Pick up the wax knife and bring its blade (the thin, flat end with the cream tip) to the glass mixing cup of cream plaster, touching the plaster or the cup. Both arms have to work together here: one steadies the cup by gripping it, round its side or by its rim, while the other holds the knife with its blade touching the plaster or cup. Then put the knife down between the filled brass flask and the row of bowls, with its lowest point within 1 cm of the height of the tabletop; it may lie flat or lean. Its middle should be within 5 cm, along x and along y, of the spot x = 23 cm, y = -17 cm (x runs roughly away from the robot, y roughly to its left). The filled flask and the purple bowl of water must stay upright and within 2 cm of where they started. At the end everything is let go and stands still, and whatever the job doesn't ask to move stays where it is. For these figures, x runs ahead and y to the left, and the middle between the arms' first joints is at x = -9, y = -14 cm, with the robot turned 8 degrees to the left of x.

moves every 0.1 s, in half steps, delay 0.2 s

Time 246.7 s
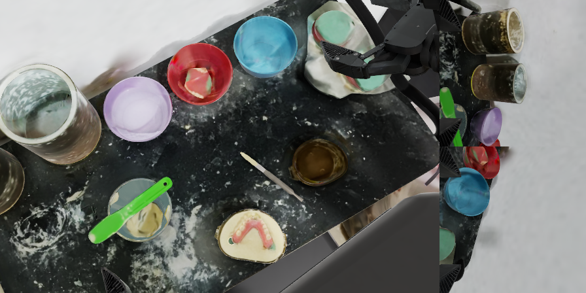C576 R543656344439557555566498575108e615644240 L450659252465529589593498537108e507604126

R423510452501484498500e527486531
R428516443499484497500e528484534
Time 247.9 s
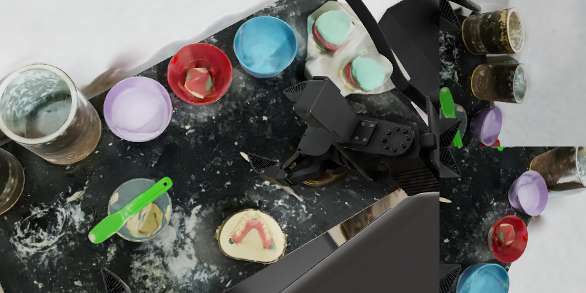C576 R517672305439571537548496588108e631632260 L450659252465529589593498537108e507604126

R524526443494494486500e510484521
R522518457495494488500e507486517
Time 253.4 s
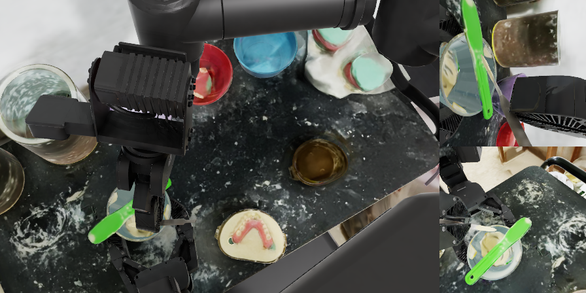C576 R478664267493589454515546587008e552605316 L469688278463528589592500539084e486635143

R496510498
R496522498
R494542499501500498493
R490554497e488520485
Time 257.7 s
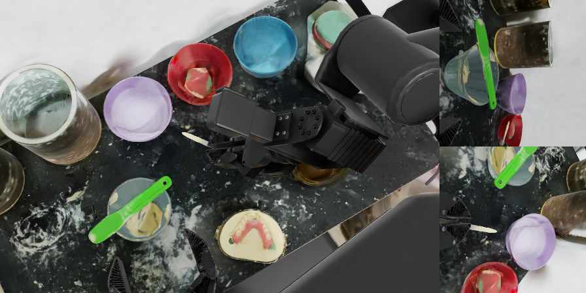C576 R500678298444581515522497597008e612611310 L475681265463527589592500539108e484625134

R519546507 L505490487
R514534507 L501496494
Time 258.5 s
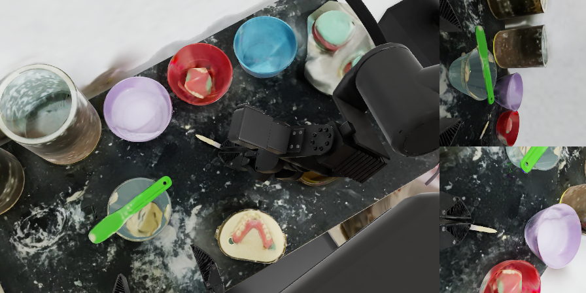C576 R504690300443580518523495597008e618613305 L477677260463527589592500538108e484620130

R504502504
R504502504
R503502504
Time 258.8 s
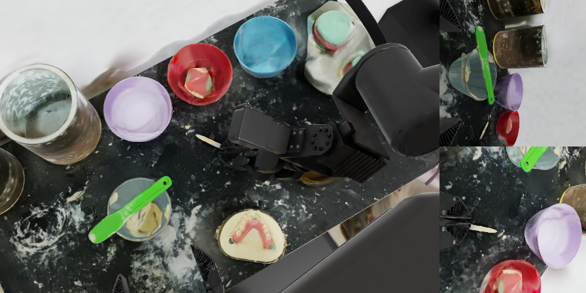C576 R504690300443580518524495597008e618613305 L477677260463527589592500538108e483620130

R503502504
hold
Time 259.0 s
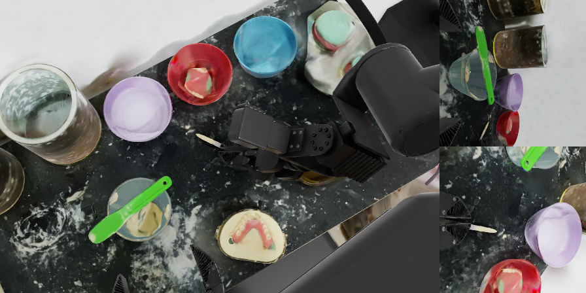C576 R504690300443580519524494597008e618613305 L477677260463528589592500539108e483620130

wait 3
R502500501500500500523
R502498501500500500523
R502486496500500500519
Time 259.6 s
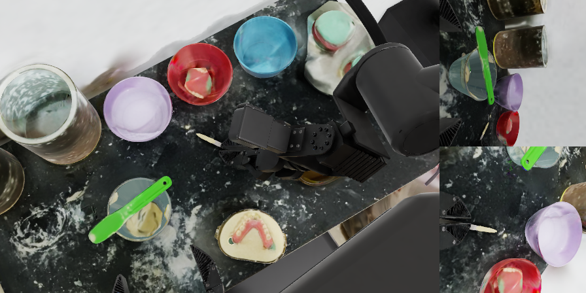C576 R505690301443580519524494597009e618613305 L477677260463528589592500539108e483620130

R500472496499500502508
R504444496
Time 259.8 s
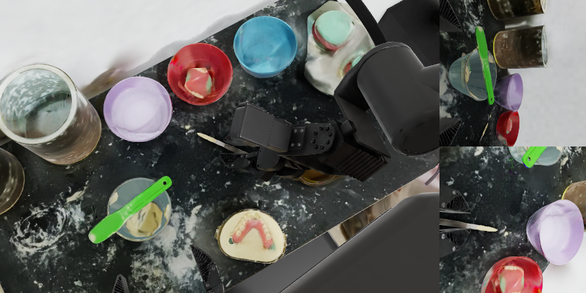C576 R505691301444580519524494597025e618613305 L477677260463528589592500539108e483620130

R513426497
R515424496
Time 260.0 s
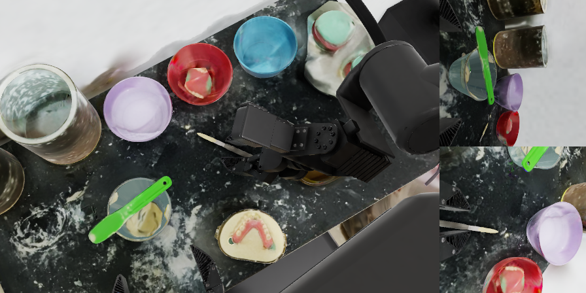C576 R506688300444581518524495597029e619611306 L477677260463528589592500539108e483620130

R517432497
R513450497
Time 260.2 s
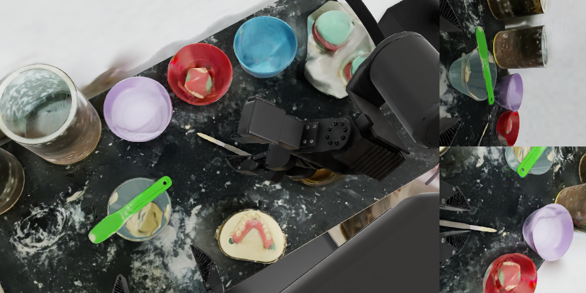C576 R508681299444581518524495597030e621607306 L477677260463528589592500539108e483620130

R507464499
R503480499
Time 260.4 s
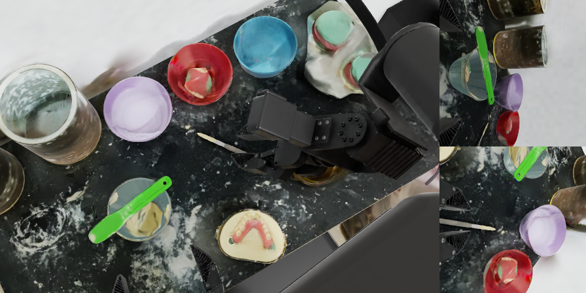C576 R510676299444581518524495597030e623604306 L477677260463528589592500539108e483620130

R498488499
R498494499
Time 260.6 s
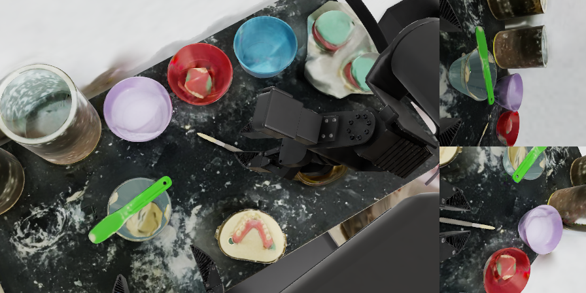C576 R511673299443580519524495597030e624602306 L477677260463528589592500539108e483620130

R496494498
R496494498
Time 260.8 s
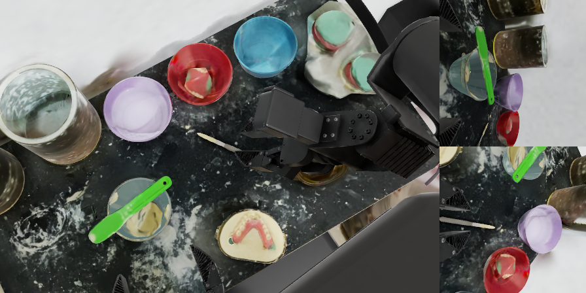C576 R511673299443580519524495597030e624602306 L477677260463528589592500539108e483620130

R496494498
R498496499
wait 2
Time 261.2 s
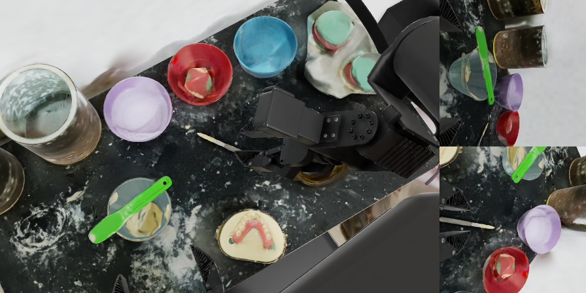C576 R511672299443580519524494597030e624602306 L477677260463528589592500539108e483620130

hold
hold
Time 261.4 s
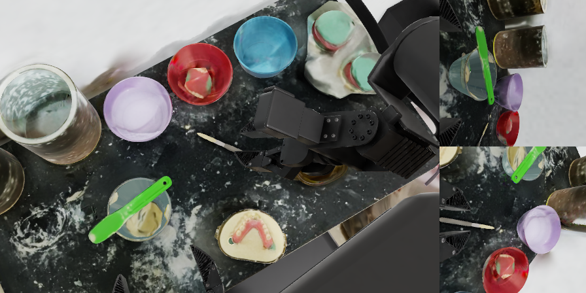C576 R511672299443580519524495597030e625601306 L477677260463528589592500539108e483620130

hold
hold
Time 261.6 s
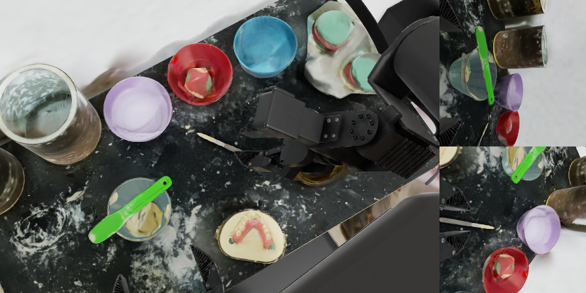C576 R511672299443580519524495597030e625601306 L477677260463528589592500539108e483620130

hold
hold
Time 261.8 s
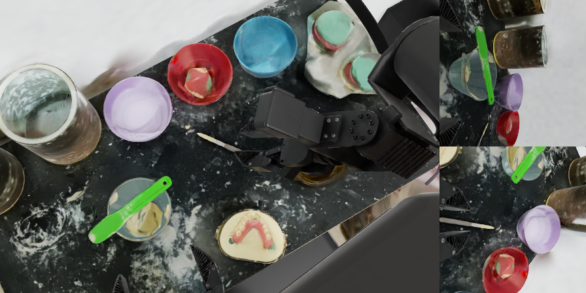C576 R511672299443580519524495597030e625601306 L477677260463528589592500539108e483620130

hold
hold
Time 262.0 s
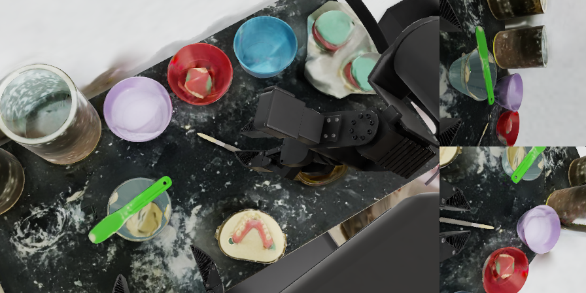C576 R511672299443580519524495597030e625601306 L477677260463528589592500539108e483620130

hold
hold
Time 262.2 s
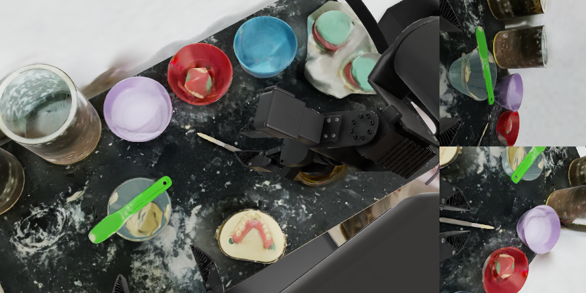C576 R511672299443580519524495597030e625601306 L477677260463528589592500539108e483620130

hold
hold
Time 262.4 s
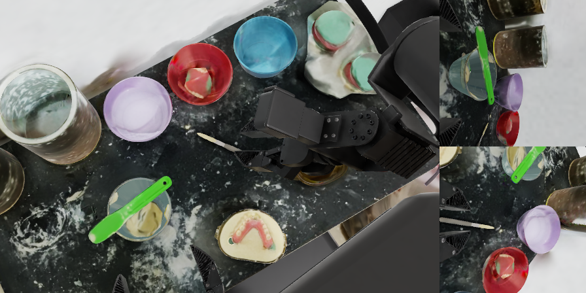C576 R511672299443580519524495597030e625601306 L477677260463528589592500539108e483620130

done
